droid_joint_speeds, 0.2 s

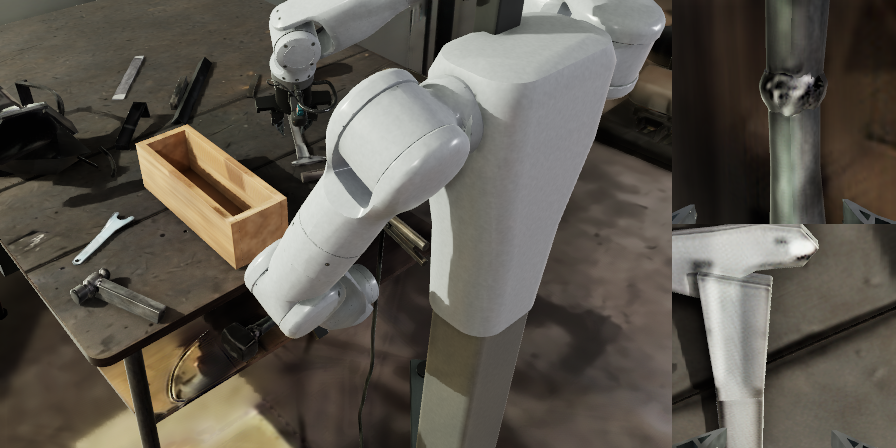R joints 10 -79 -34 -72 0 2 62, 530 -57 389, 30 -15 -94, 47 88 1, 33. L joints 66 -74 -4 -57 3 41 20, 407 74 68, 73 2 -68, -68 -2 -73, 47. Camera -446 660 1107, 60 -51 -62, -65 -76 0

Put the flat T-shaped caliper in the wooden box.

[-0.10, -0.01, -0.06, 0.04, -0.04, 0.03, -0.06, 0.48, 0.00, 0.00, 0.00, 0.00, 0.00, 0.00, 0.00, 0.42]
